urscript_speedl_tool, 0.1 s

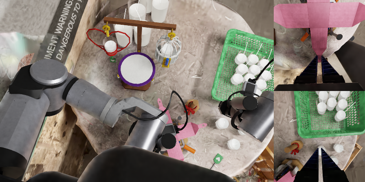R 353 809 187, 14 94 32, 92 0 -39, 11. L 11 808 70, 0 100 0, 26 0 -96, 14. Camera 914, 0 95 32, 100 0 0

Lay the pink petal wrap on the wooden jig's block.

speedl(in_tool([0.000, 0.000, 0.000, 0.00, 0.00, 0.00]), a=5) # right
rq_move(229) # right
speedl(in_tool([0.007, 0.004, 0.028, 0.00, 0.00, 0.00]), a=5) # left
rq_move(255) # left
